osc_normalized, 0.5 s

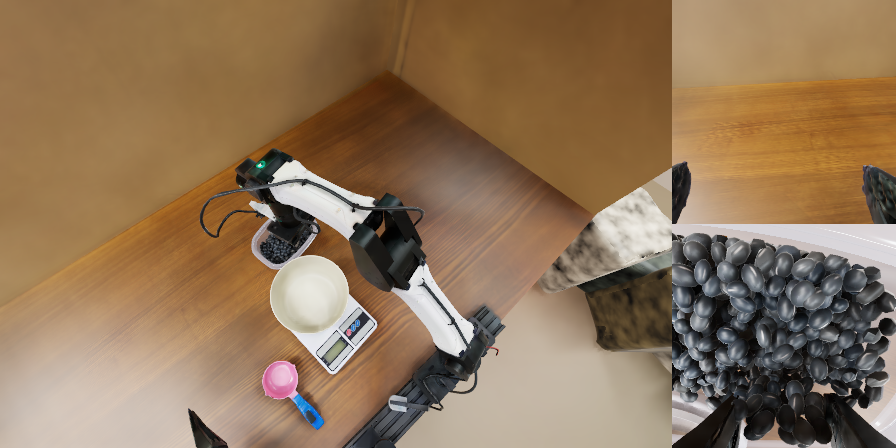R 432 -156 66, -12 -6 -99, 32 -95 2, 40. L 244 240 167, 99 -7 -11, -8 -100 -5, 96. Camera 144 -32 766, 33 -28 -90, -64 -77 0

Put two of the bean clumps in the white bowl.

[0.009, 0.043, 0.281, 0.089, -0.148, -0.153, 0.19, 0.000, 0.000, 0.000, 0.000, 0.000, 0.000, -1.00]
